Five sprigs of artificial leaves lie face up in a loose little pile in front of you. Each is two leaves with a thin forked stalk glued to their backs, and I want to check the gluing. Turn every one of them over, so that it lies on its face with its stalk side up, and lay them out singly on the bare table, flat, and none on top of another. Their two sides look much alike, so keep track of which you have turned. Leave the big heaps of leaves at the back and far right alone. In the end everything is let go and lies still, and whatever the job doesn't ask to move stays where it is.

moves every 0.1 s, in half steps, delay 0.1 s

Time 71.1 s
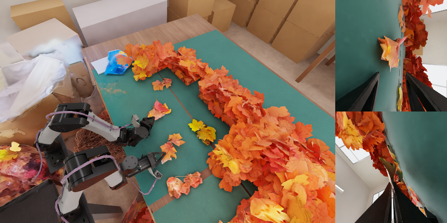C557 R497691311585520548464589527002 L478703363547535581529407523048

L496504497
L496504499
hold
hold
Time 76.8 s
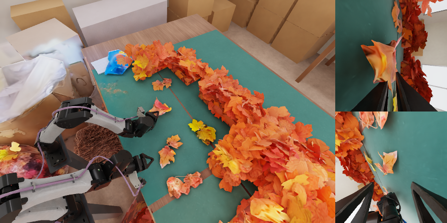C557 R477688300564568536431572489070 L485699374546535581529407524012

L498506500
L498506500
L498506500
L498506500
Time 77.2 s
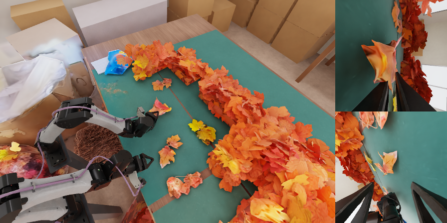C557 R477688300564568536431572489070 L485699374546535581529407523011

L498506500
L498504500
L498504500
L498504500
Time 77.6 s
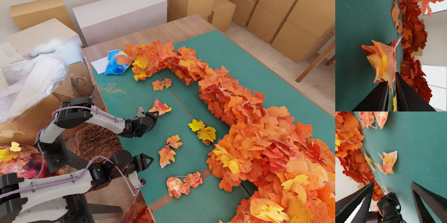C557 R477688300564568536431572489070 L485699374547535581528407523011

L497478504504500499500
L494452507509500496500
L490426516517510495506
L492402527524518493500
L497400536526530495500
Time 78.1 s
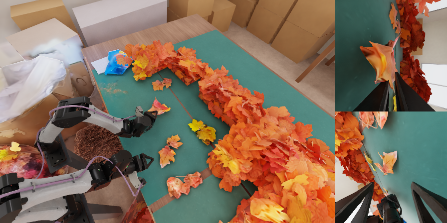C557 R477688300564568536431572489070 L482697374548533581531407519009

L504402540524540495506
L509410537523548497500
L512414529523552499500
L520430512517542495500
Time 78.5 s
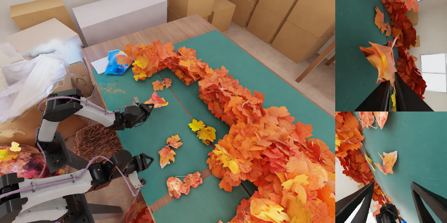C557 R477688300564568536431572489070 L478688383561529574537407505008

L525442497514528493500
L527454487510518490500
L523464486506512491500
L518464492506508489500
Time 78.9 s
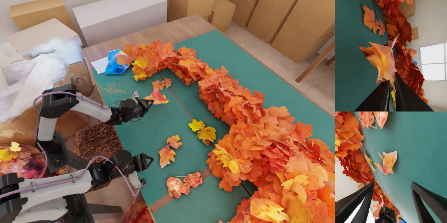C557 R477688300564568536431572489070 L479685384567527569539408498008

L516464493504506489500
L513466495504504489500
L509472496504502493500
L506478499501502494500
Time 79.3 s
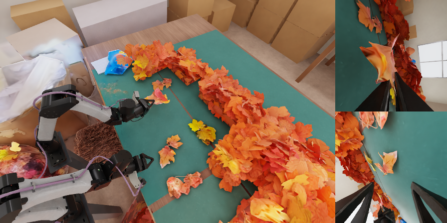C557 R477688300564568536431572489070 L480682383570524567536407496008

L504486503
L502494502
L501500504
L501500504
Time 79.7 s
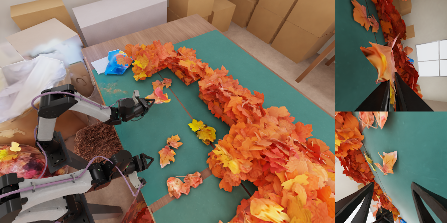C557 R477688300564568536431572489070 L481680383571522567534406495008

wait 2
L502500502529508527500
L500502500558516555500
L500502500582524578500
L500504500594526589500
L500504502600528597500
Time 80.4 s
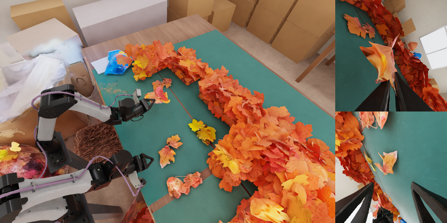C557 R477688300564568536431572489070 L481680383571522567553421470008

L500504502604530599500
L500504502606530600500
L498506502605530602500
L498506502605530602500
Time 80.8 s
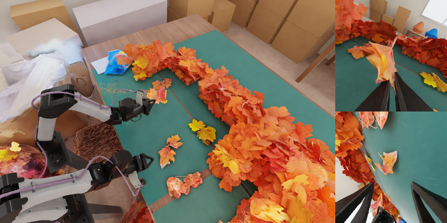C557 R477688300564568536431572489070 L480680384571523567570475434008

L498506502607530602500
L498506502607530602500
L498506502605530602500
L498506502605530602500
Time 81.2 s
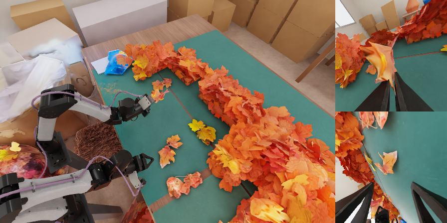C557 R477688300564568536431572489070 L480679384571523567554543428008

L498506502605530602500
L498536502584524585500
L498564502561520568500
L498574502539512549500
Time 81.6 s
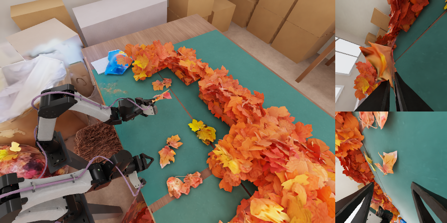C557 R477688300564568536431572489070 L480678384571523567515587454008

L498590502526510540500
L498588502519508535500
L498576502515506526500
L500564500512506521500
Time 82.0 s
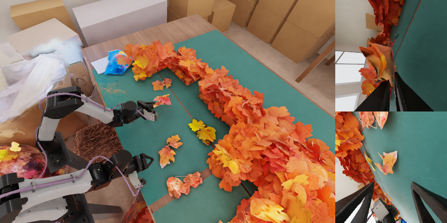C557 R477688300564568536431572489070 L480687384569528567494594467008

L500556498509506516500
L500550498508504512500
L498548498504502509500
L498550500501502506500
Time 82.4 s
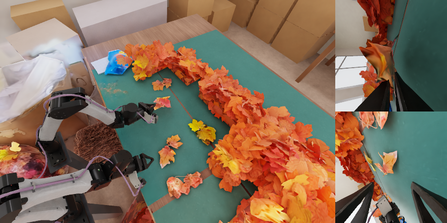C557 R477688300564568536431572489070 L481691384569529566486595473008

L498550500
L498552500
L498550498
L496544497
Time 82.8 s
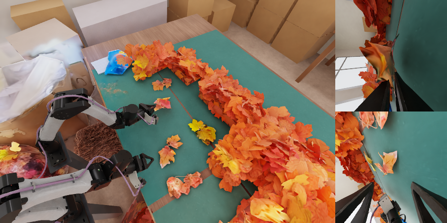C557 R477688300564568536431572489070 L481694384569529566485595474008

L496538499
L496534499
L496534497
L496536499
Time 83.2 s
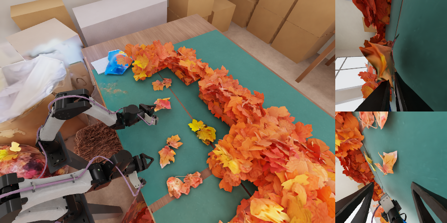C557 R477688300564568536431572489070 L481695384569529566486595474008

L496536499
L496532497
L496520499
L498506500
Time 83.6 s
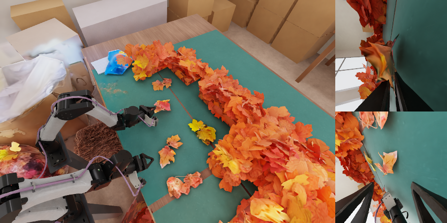C557 R477688300564568536431572489070 L480699384569530566484595473008

hold
hold
hold
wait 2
L498502500500498500540
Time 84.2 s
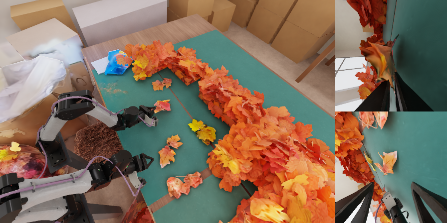C557 R477688300564568536431572489070 L480699384569530566484595473008

L498502500500500500540
L498502500500500500527
L498502500500500500505
hold
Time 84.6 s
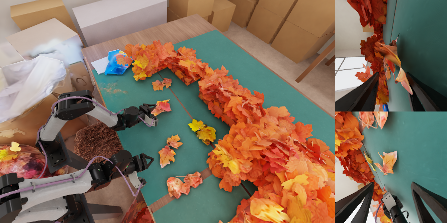C557 R477688300564568536431572489070 L481699384569530566485595473050

hold
hold
hold
L495506495491500514511
L494508489482502527511
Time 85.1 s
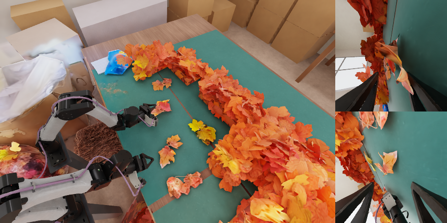C557 R477688300564568536431572489070 L480699384569530566485595473054

L489506485475502540514
L487492483470504545509
L472498470467506548500
L455502460465508550500
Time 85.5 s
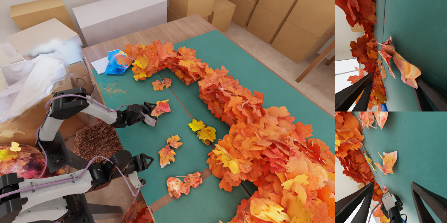C557 R477688300564568536431572489070 L480701382563547562470588463070

L435498450473506541500
L422496441481506533500
L422494443487506524500
L439462450492504517500
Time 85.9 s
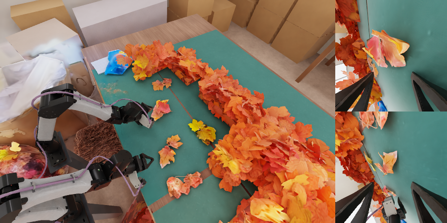C557 R477688300564568536431572489070 L471702377554564554455576454070

L460426459496504509500
L475394464
L480378467
L483412476
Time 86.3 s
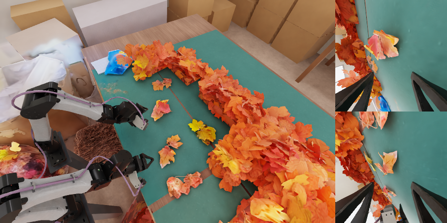C557 R477688300564568536431572489070 L465693371553568551451573453070

L487448485
L489474496
L490480498
L494476499
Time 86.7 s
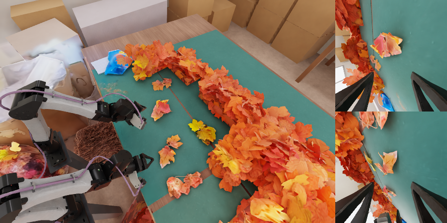C557 R477688300564568536431572489070 L464688368552569550450572453070

L498474500
L500470500
L504470501
L504476501
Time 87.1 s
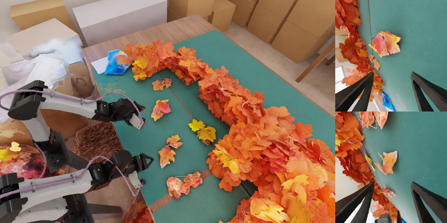C557 R477688300564568536431572489070 L463687368551570550448571453070

L502490500
hold
L498506500
L500504498
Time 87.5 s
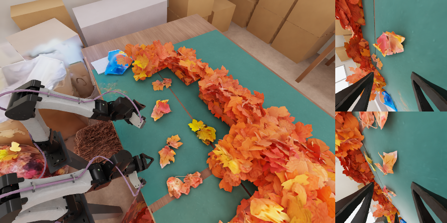C557 R477688300564568536431572489070 L464684368552569551450573453070

L500504500
L500504500
L500504500
L500504500
